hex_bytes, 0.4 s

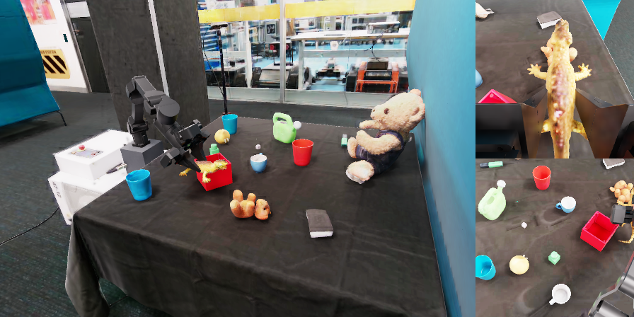R -138 409 765, 61 70 -36, -52 1 -85, 30. Camera 536, -3 46 89, 100 7 0

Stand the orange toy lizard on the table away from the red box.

5EDB35A8C73580588EFFF
